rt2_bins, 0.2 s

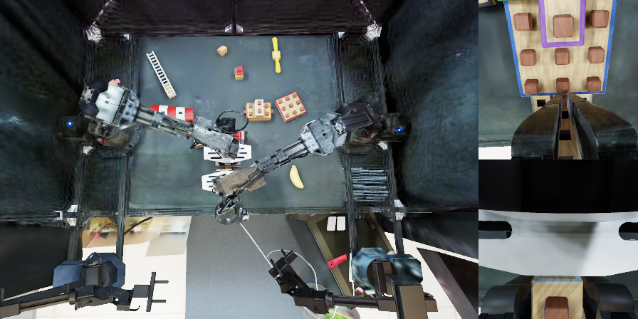R -197 27 116, 22 1 -98, 1 -100 -1, 31. L -138 26 100, 0 0 -100, 0 -100 0, 0. Camera -310 -5 1035, 19 -1 -98, -1 -100 1

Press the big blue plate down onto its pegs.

0 128 128 127 128 128 128 177 128 128 124 129 127 128 255
